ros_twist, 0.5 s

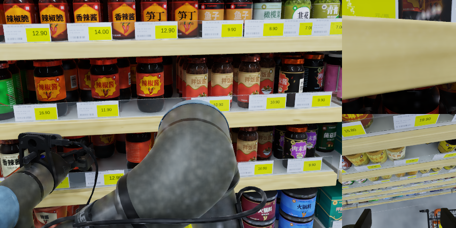R 371 -458 -124, 49 1 -87, -1 -100 -2, 88. L 425 774 -85, 98 -21 2, -21 -98 0, 67. Camera -376 527 236, 96 2 -29, 2 -100 -1

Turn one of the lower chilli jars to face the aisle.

right_twist: {linear: {x: 0.000, y: 0.000, z: 0.000}, angular: {x: 0.00, y: 0.00, z: 0.00}}
right_gripper: {position: 0.088}
left_twist: {linear: {x: 0.000, y: 0.005, z: 0.000}, angular: {x: -0.01, y: 0.00, z: 0.73}}
left_gripper: {position: 0.054}
